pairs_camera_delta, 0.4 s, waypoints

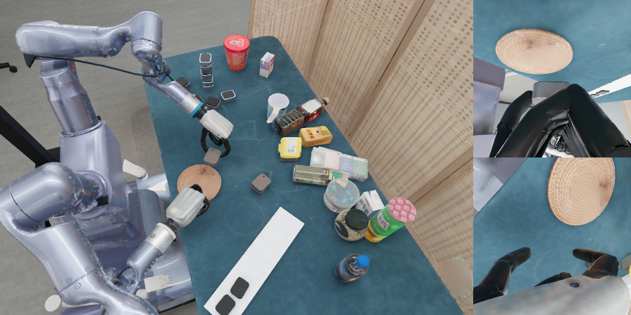R -119 145 853, 22 22 95, 35 -93 13, 52, tips 8 90 125, -2 133 145, -13 80 91, -31 83 85, -46 81 73. L -76 -15 952, -23 93 27, 94 29 -19, 46, tips 13 92 121, 31 131 139, 33 73 86, 42 80 64, 58 79 56. Camera 907, 0 -53 -85

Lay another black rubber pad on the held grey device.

R: position x=+20 y=+44 z=-11 rotation rx=+5.9 ry=+3.2 rz=+16.6 grip=+7 thumb thumb_x=+0 thumb_y=+0 thumb_z=+0 index index_x=+0 index_y=+0 index_z=+0 | L: position x=+12 y=+2 z=+2 rotation rx=+0.5 ry=-7.6 rz=-11.5 grip=-20 thumb thumb_x=+0 thumb_y=-1 thumb_z=+1 index index_x=+0 index_y=+1 index_z=+0
